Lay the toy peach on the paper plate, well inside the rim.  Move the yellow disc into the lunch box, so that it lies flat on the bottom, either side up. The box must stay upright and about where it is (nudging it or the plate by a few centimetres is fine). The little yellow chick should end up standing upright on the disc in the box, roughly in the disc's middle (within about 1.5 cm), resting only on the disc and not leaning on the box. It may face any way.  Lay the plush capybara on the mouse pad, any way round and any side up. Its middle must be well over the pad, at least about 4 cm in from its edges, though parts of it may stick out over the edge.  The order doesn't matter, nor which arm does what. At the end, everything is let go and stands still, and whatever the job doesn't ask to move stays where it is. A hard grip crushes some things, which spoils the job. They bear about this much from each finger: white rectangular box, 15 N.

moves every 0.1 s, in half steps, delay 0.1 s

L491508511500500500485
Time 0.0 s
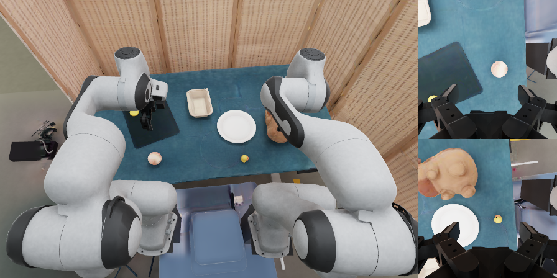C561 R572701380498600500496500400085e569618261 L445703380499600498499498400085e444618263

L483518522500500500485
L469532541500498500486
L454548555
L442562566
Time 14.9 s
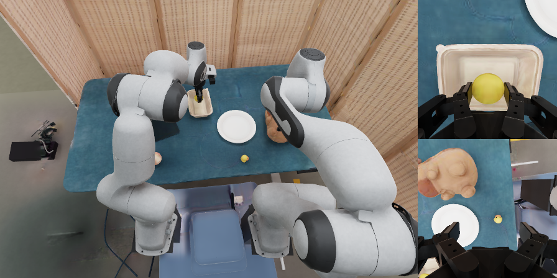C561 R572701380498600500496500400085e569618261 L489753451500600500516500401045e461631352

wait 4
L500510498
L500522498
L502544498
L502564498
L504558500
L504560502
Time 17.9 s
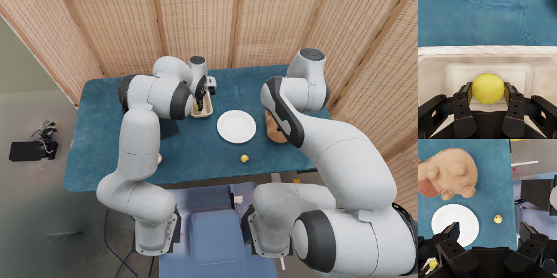C561 R572701380498600500496500400085e569618261 L490772451499600500515500401045e464639360

hold
L502500498498498500519
L502500498498498500519
L500500498498500500519
L500500498498500500513
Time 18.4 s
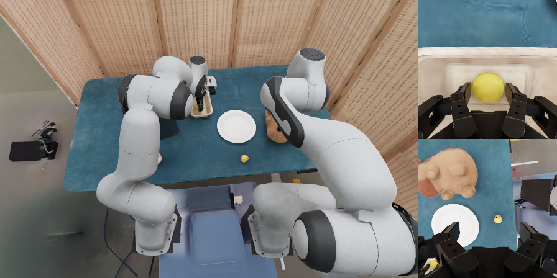C561 R572701380498600500496500400085e569618261 L490772451499600500516500401057e464639360

hold
hold
hold
hold
hold
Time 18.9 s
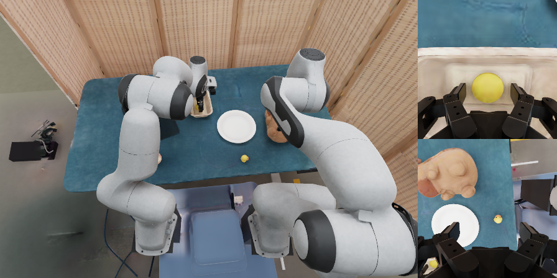C561 R572701380498600500496500400085e569618261 L490772450499600499516500401064e464639360

hold
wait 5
L500484500
L500468500
L498444498
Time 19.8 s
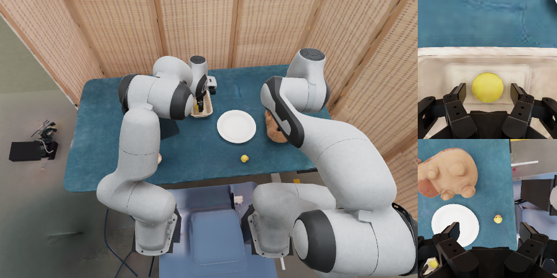C561 R572701380498600500496500400085e569618261 L490772451499600499516499401064e464639360

L495424491
L483414472
L469412450
L454424426498500500521
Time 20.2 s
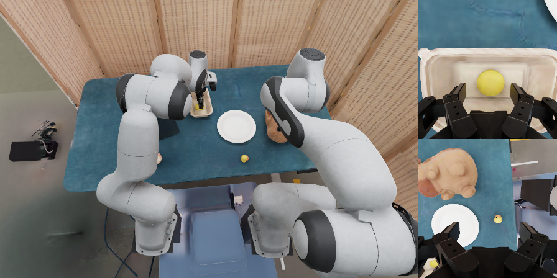C561 R572701380498600500496500400085e569618261 L490765452499600499516499401064e463636357

L442436405496502500521
L436450392492502499520
L434458386490502497507
L434462386488502497500
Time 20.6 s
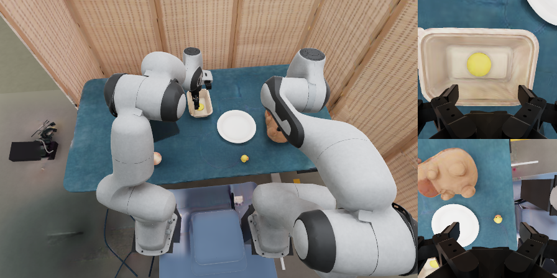C561 R572701380498600500496500400085e569618261 L483757444499600496517497402085e459629351

L434466386488504497500
L436468388488504497500
L438470388490504497500
L438472388490502497500
